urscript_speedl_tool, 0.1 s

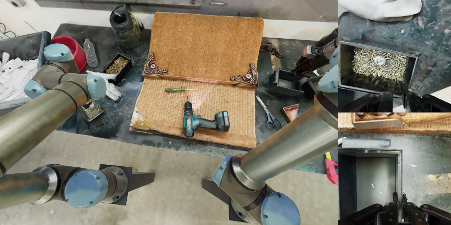R 605 679 477, -16 98 15, 22 -11 97, 7. L -458 656 311, -23 96 -17, 75 6 -66, 16. Camera 767, -5 93 37, 100 6 0

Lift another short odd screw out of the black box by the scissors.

speedl(in_tool([0.007, 0.006, 0.023, 0.09, -0.13, 0.00]), a=5) # right
rq_move(255) # right
speedl(in_tool([0.000, 0.000, 0.000, 0.00, 0.00, 0.00]), a=5) # left
rq_move(209) # left
